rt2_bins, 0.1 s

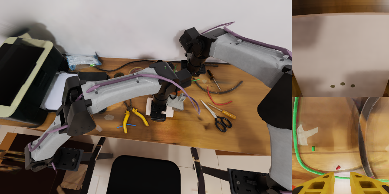R 436 -149 40, 19 -2 -98, 3 -100 3, 18. L 257 -13 20, -1 2 -100, -100 0 1, 94. Camera 54 -3 552, 42 9 -90, 11 -99 -5

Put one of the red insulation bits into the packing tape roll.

0 128 128 125 129 128 129 207 128 129 138 123 126 129 0
